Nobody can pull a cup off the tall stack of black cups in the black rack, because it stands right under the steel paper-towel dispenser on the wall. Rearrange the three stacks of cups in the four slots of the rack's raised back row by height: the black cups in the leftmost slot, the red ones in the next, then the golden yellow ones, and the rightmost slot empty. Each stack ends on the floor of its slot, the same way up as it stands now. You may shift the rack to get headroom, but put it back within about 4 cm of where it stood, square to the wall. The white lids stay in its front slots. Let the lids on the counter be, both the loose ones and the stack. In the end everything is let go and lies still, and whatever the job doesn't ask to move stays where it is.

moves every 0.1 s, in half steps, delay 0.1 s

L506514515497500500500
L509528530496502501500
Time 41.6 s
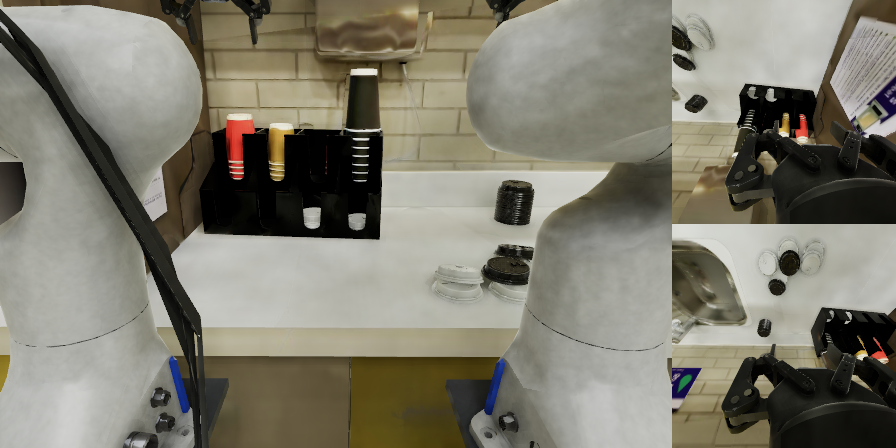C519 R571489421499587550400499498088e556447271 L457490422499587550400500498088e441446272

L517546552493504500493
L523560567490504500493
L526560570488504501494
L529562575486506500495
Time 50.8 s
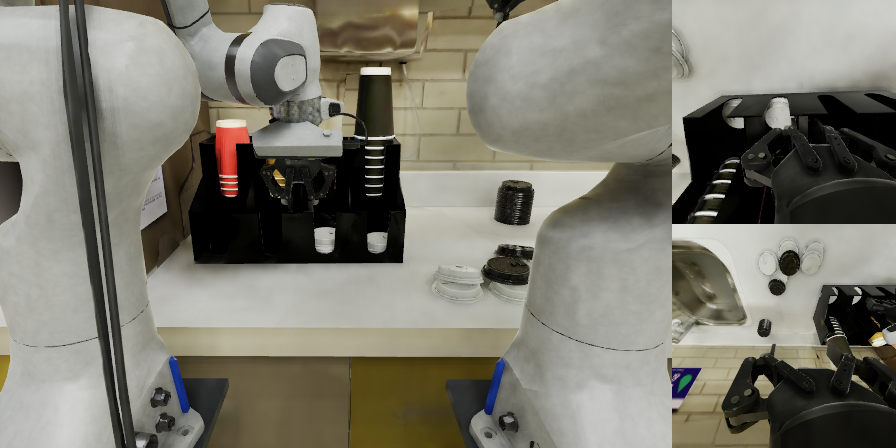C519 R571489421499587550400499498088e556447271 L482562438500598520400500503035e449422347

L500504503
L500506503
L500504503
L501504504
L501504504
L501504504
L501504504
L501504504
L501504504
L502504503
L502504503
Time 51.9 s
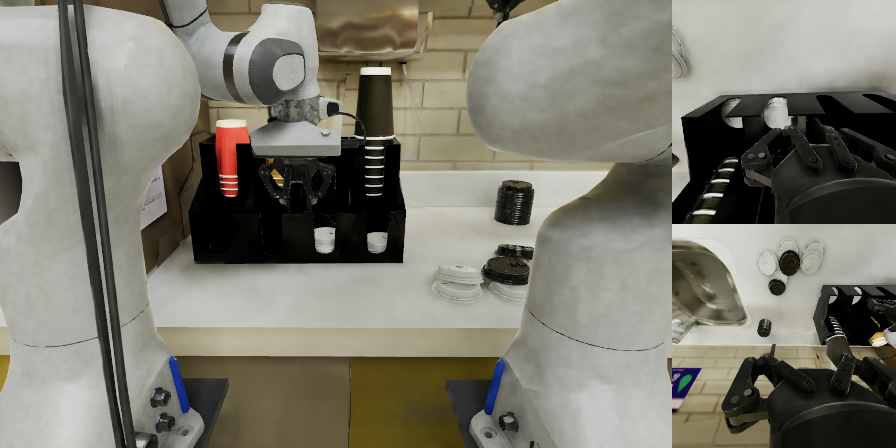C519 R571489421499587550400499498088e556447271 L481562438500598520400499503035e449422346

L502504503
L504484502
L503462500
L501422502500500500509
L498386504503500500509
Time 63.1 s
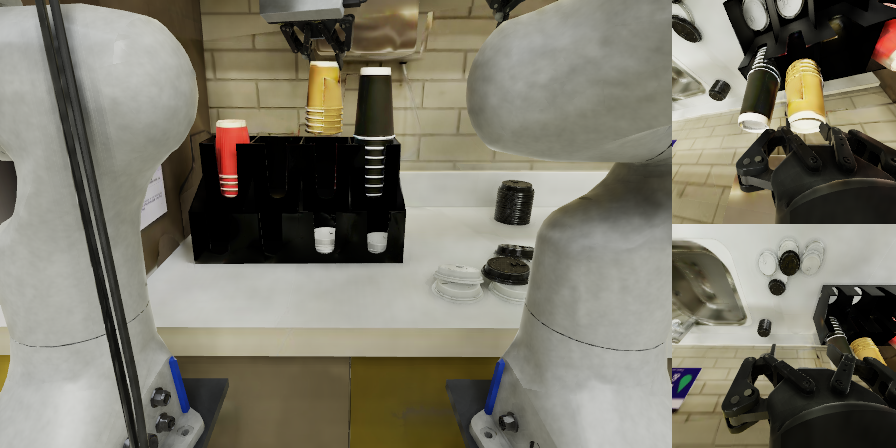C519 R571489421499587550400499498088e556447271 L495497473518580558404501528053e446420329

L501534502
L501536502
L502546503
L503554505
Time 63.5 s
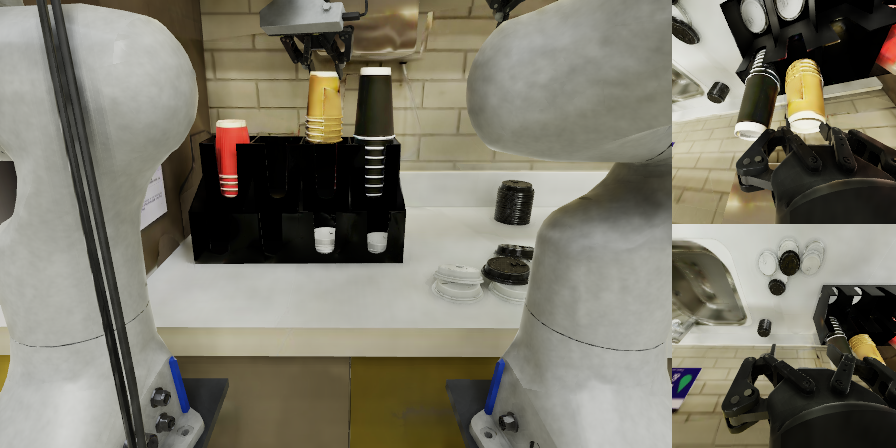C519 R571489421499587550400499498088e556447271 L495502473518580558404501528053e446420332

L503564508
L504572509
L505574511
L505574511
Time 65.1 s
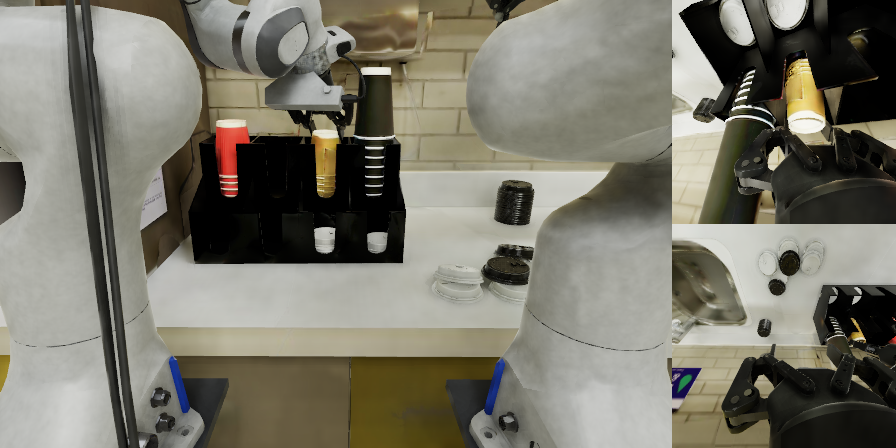C519 R571489421499587550400499498088e556447271 L495530475518579558405500530067e449422350

L501506502
L501502504
L501500504
L501500504
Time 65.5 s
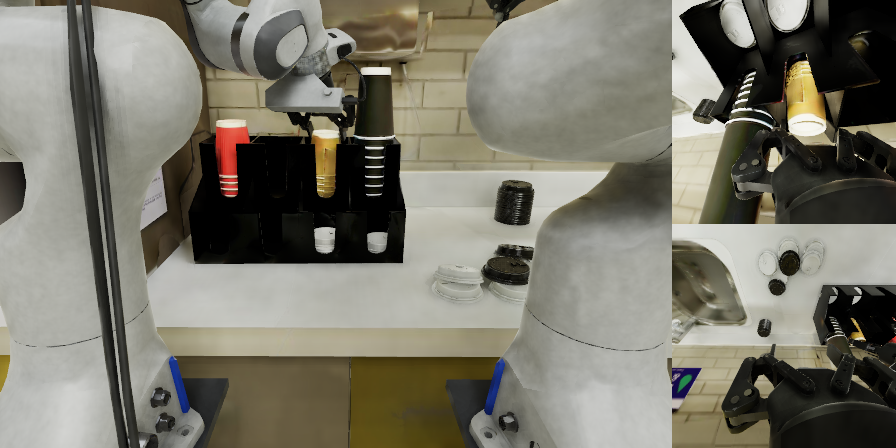C519 R571489421499587550400499498088e556447271 L495531474518580558404500529068e449422351

L501500504
L501500504
L501500504
L502500506
L499478496
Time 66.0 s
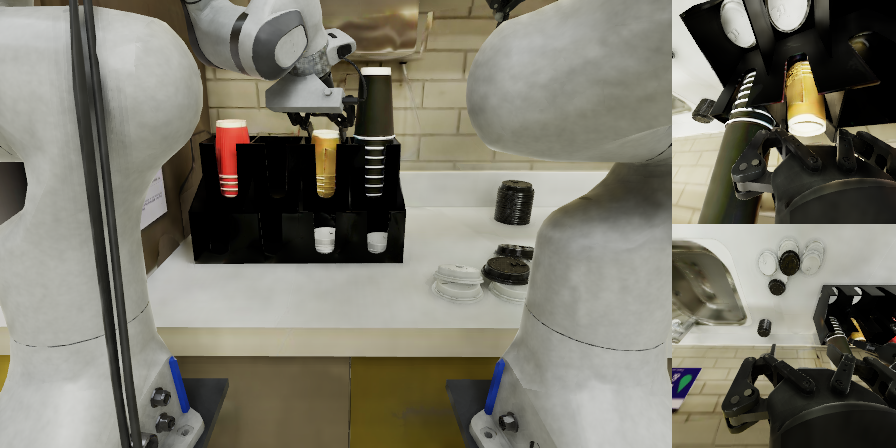C519 R571489421499587550400499498088e556447271 L495531474517580558404500529068e449422350

L497458485
L489432471
L483412453500500503500
L459412443501486504500
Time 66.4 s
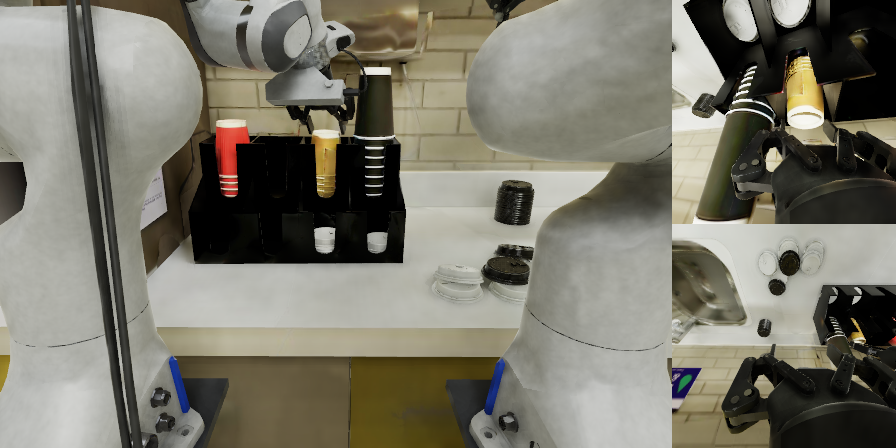C519 R571489421499587550400499498088e556447271 L495525475518579559404502527068e449422345

L435422441501472504500
L414448446501458504506
L405468453501450504506
L400482461502446503507
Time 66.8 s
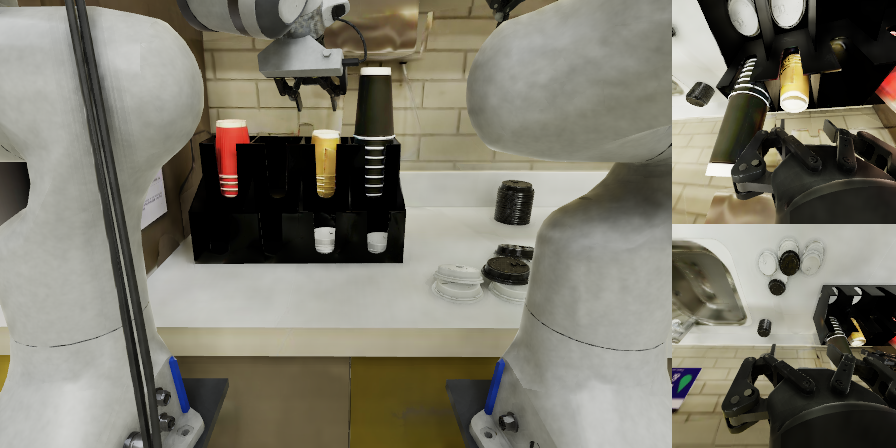C519 R571489421499587550400499498088e556447271 L486515470508578562401501511074e450421333

L401488465502444503500
L401488468505444504505
L399486469507444507500
L396486469514446510506
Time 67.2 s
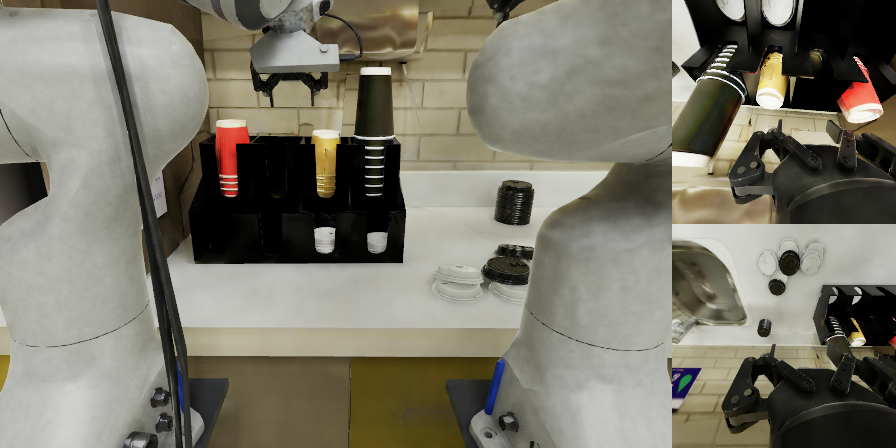C519 R571489421499587550400499498088e556447271 L474513468492577563401502485080e457422325

L393486468521448512500
L388490467526450516506
L386490468530452518500
L395506484530460518500
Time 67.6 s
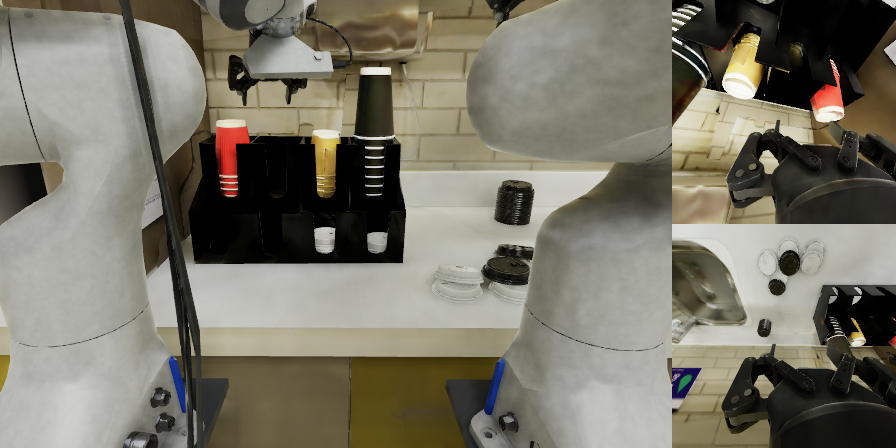C519 R571489421499587550400499498088e556447271 L460513466473571565408501461086e470426321

L401522499528468515500
L428518502519480513500
L445526512513488511500
L462526520509494506500
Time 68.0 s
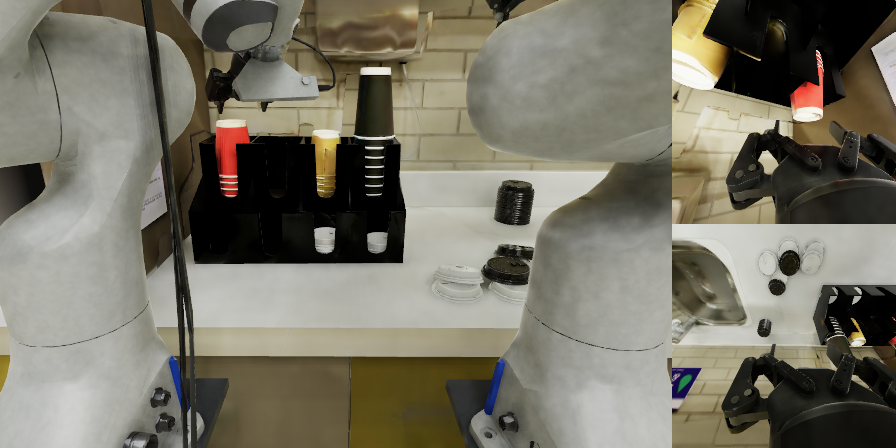C519 R571489421499587550400499498088e556447271 L448517467461563567414500450086e484432323

L478520518508496504500
L480520520505498504500
L485514523
L489512525
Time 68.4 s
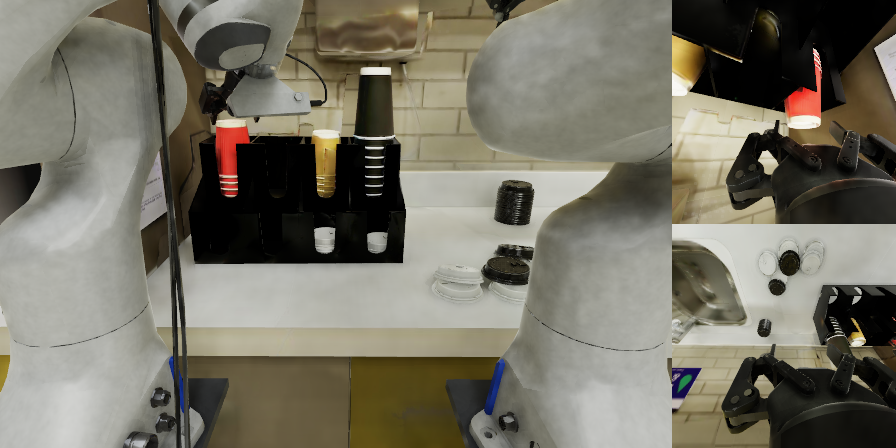C519 R571489421499587550400499498088e556447271 L445523469460562567414500449086e489435329

L490506524
L494504522
L494500519505500504500
L494500519505500504500
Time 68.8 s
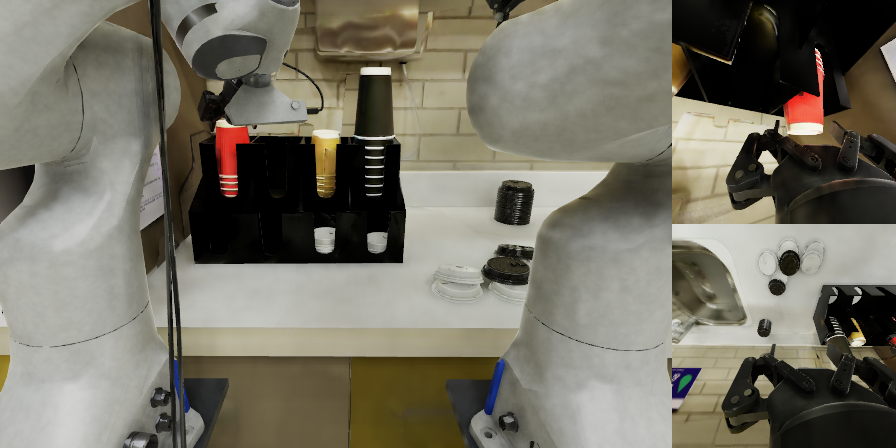C519 R571489421499587550400499498088e556447271 L443526471460562567414500449086e491436334

L494500519505500504500
L492500520505500504500
L494498519505500504500
L496494515507500503500
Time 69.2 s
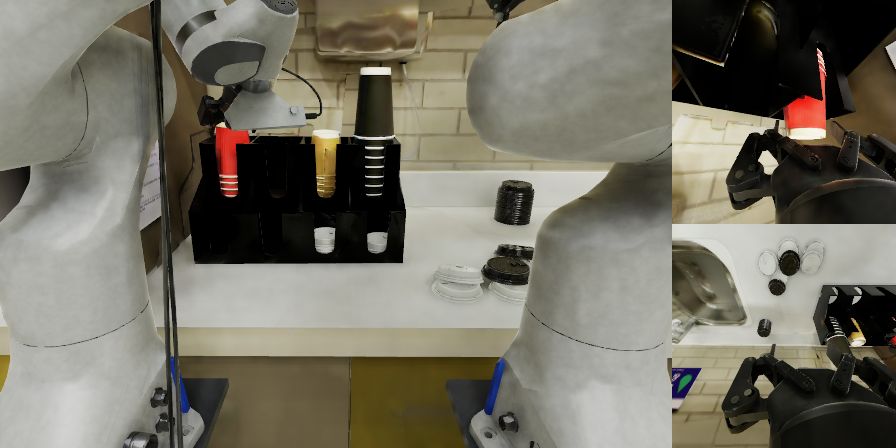C519 R571489421499587550400499498088e556447271 L442528472459562567414500449086e492437337

L499490513507500503500
L500486510
L501486509
L501486509
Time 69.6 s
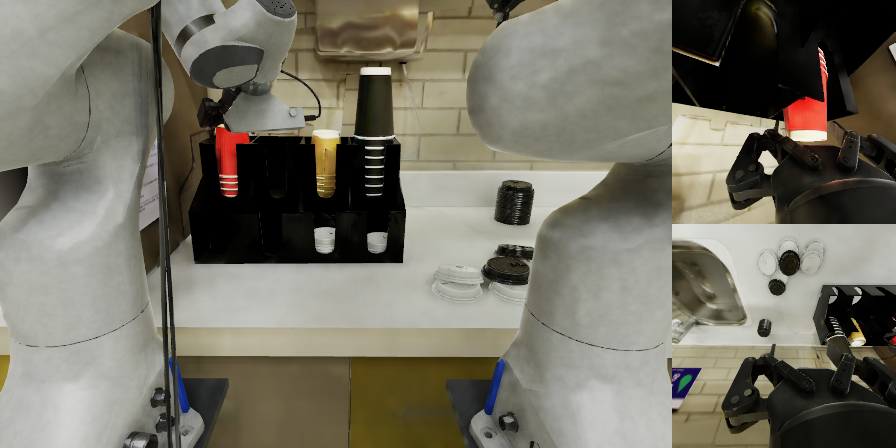C519 R571489421499587550400499498088e556447271 L442528473460562568414500449086e493438338

L501486509
L501486509
L501486509
L500488507
L499492506
L497496502
hold
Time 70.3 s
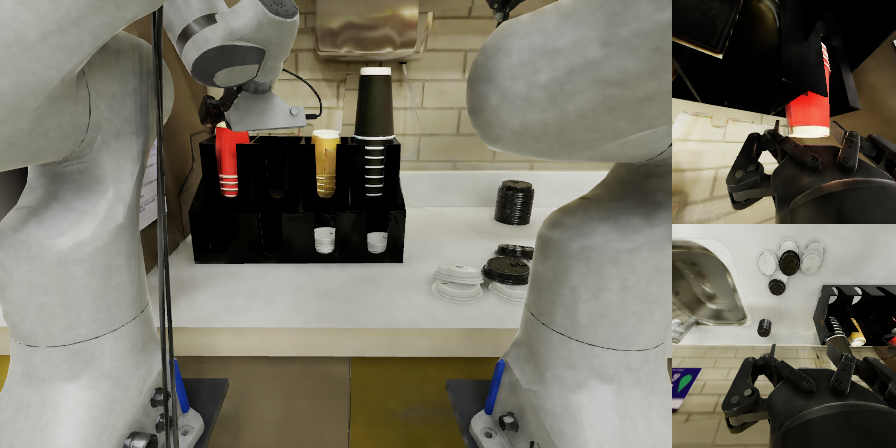C519 R571489421499587550400499498088e556447271 L443527474459560569414500449086e495439338

hold
hold
hold
hold
L502502499499500498460
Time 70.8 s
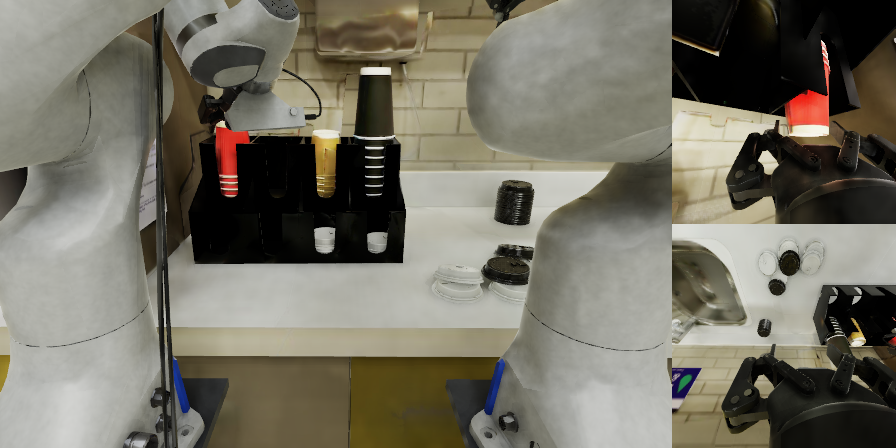C519 R571489421499587550400499498088e556447271 L442526474458559569414500449086e495440338

L502502499499500498460
L502502499499500498460
L502502499499500498460
L502502499499500498460
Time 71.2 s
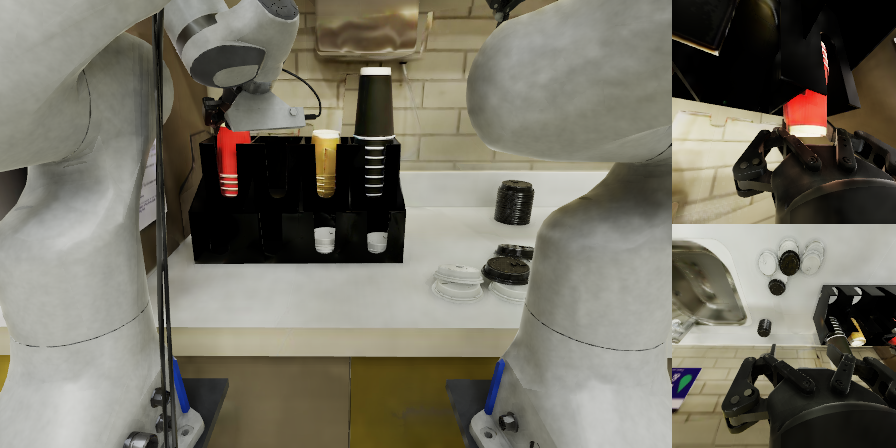C519 R571489421499587550400499498088e556447271 L442526474458559569414500449059e495440338

L502502499499500498460
L502502499499500498460
L502502499499500498460
hold
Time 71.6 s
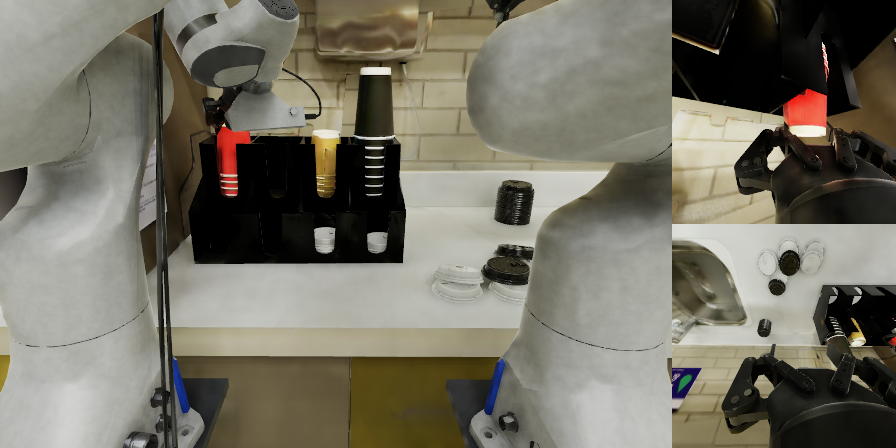C519 R571489421499587550400499498088e556447271 L442526474458559569414500448059e495440338

hold
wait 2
L501480494
L500458490
L501424487
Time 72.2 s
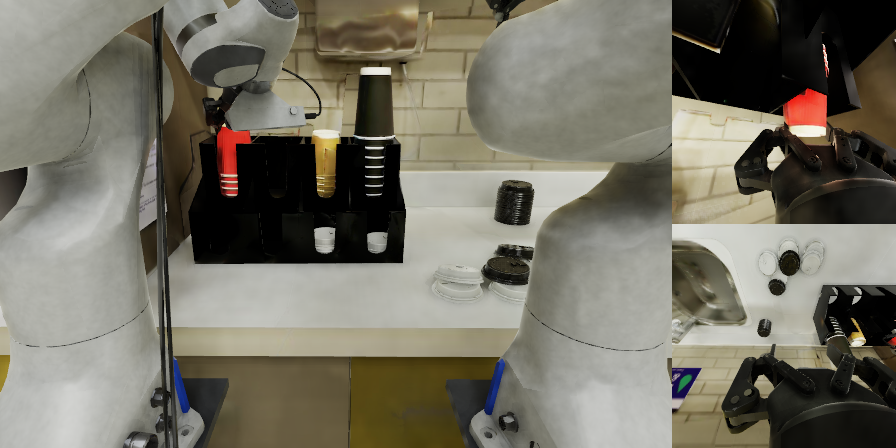C519 R571489421499587550400499498088e556447271 L442525474459559569414501448059e493438336

L500400483
L501388484
L501384487
L503384493
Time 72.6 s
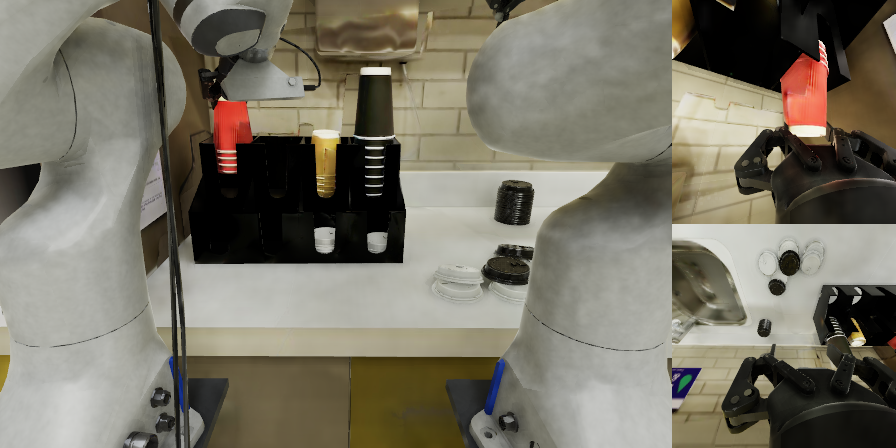C519 R571489421499587550400499498088e556447271 L442509472459559570415501448059e486433326

L502382496
L520390498
L539396499
L566424502
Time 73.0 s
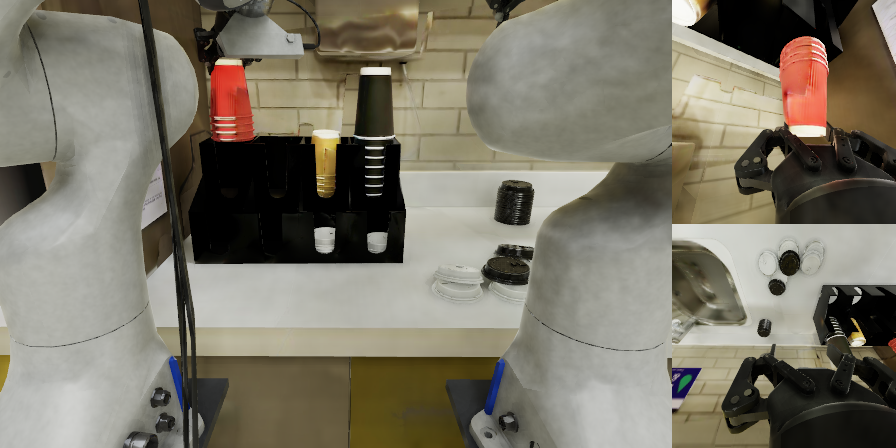C519 R571489421499587550400499498088e556447271 L444494472459560569414501448059e478429318

L583446502
L582464501
L576476500
L566480499
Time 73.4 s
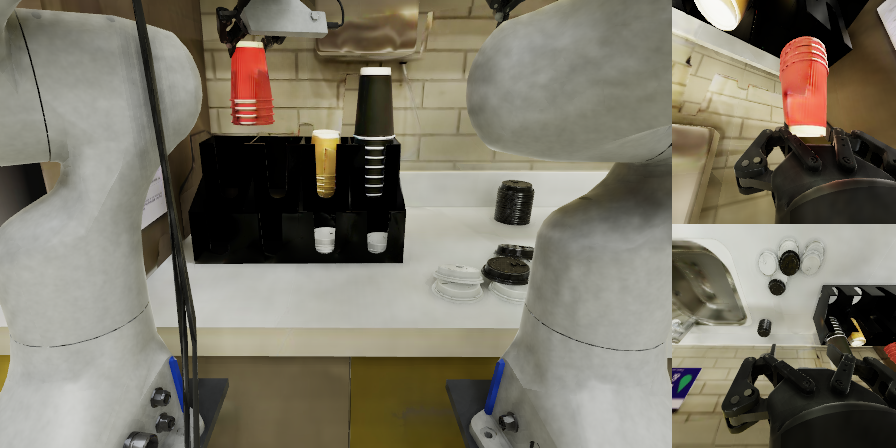C519 R571489421499587550400499498088e556447271 L456489473461561569413500450059e476429315

L556482499502496503490
L545480497504494502490
L535480497504494502490
L519480499504494502490
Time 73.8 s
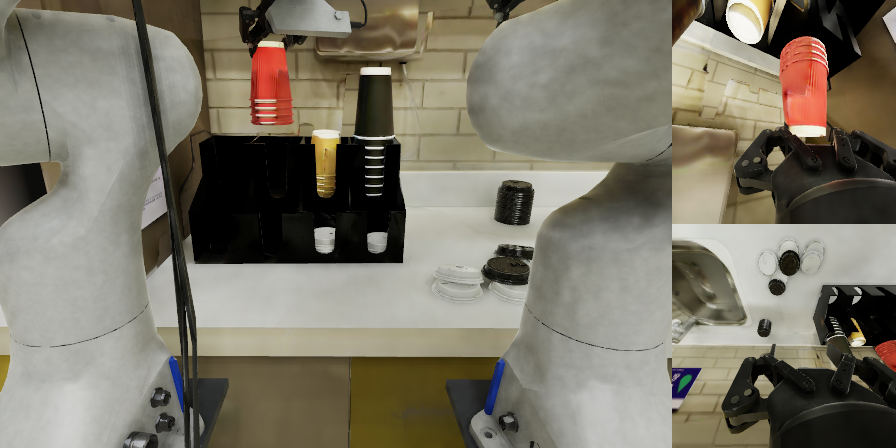C519 R571489421499587550400499498088e556447271 L465489473461561569413500451059e478430315

L509486499504494502490
L502492499504494502490
L500496500504492502490
L500500500505492504490
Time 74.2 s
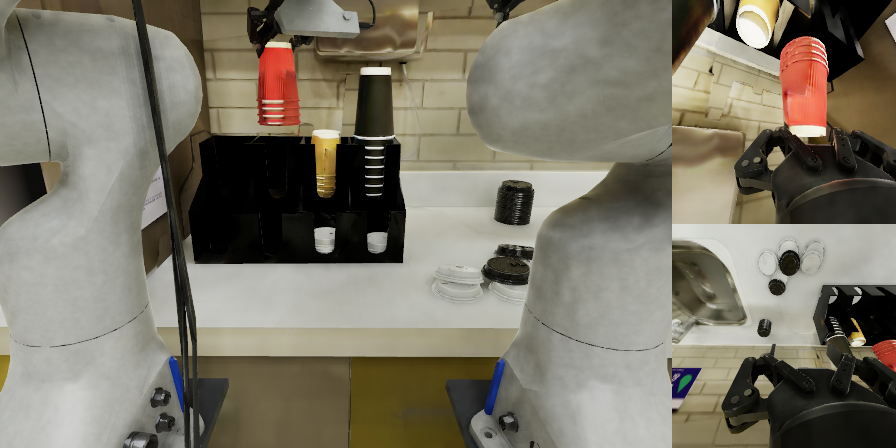C519 R571489421499587550400499498088e556447271 L468490473461561569413500451059e478430315

L498502501505492504490
L497500500505494504490
L493492500505494504490
L490486500507494503490
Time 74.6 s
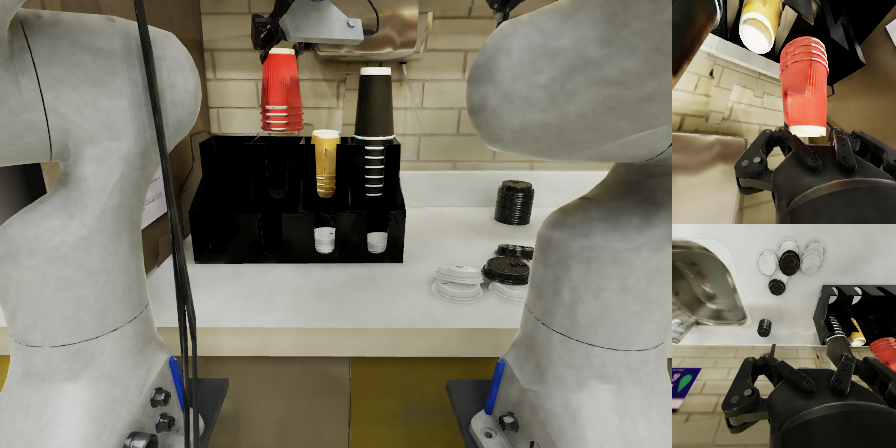C519 R571489421499587550400499498088e556447271 L469493473461562568413499451059e479431316

L488484501507494503490
L490484500507494503490
L490484500505496504490
L490484500505496504490
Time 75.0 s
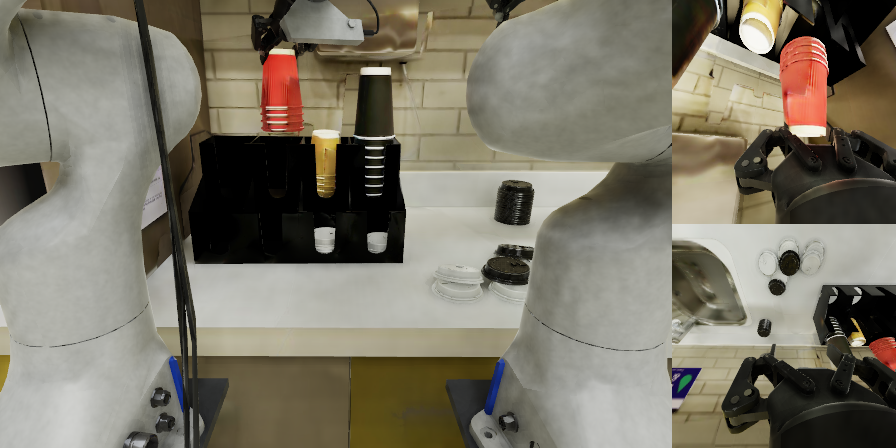C519 R571489421499587550400499498088e556447271 L468492473460561568413500450059e480431316

L490484500505496504490
L490484500505496504490
L490484500505496504490
L490484500505496504490
L493486500505496504490
L494488499505498504490
L497494500
hold
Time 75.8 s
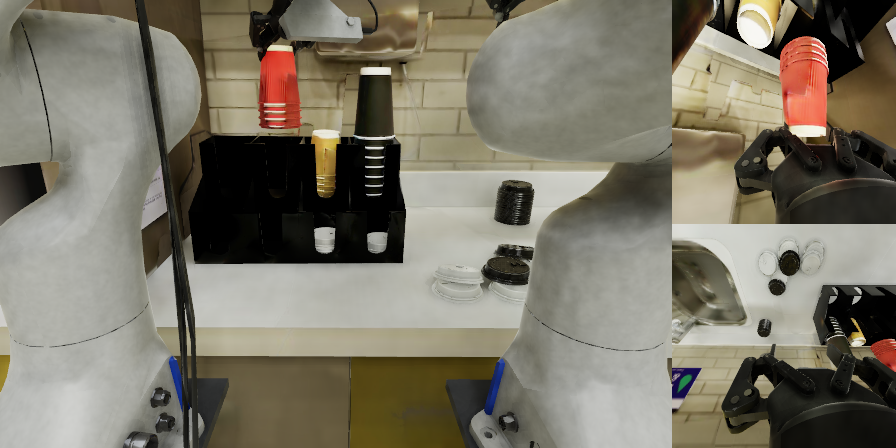C519 R571489421499587550400499498088e556447271 L468490473459560569414500449059e481431315

hold
hold
hold
hold
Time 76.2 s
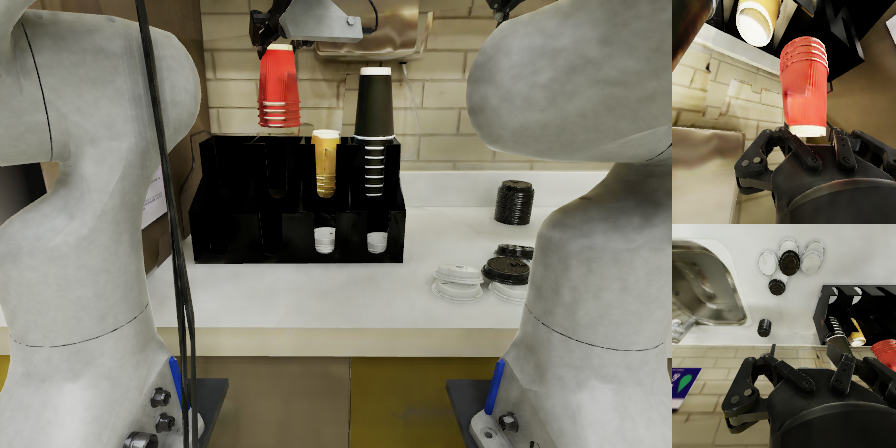C519 R571489421499587550400499498088e556447271 L467490473458559569414500449059e481432315

hold
hold
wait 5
L500506500
L499514498
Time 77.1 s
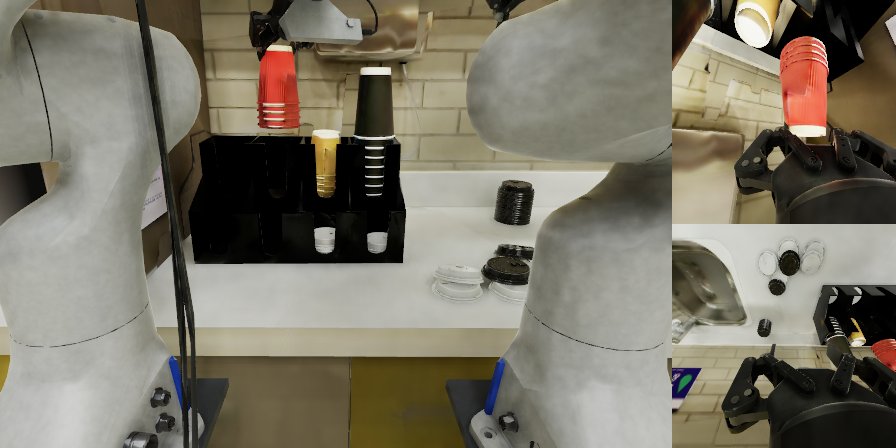C519 R571489421499587550400499498088e556447271 L467491473458559569414500449059e481432315

L497520500
L496524498
L497526500
L497528500
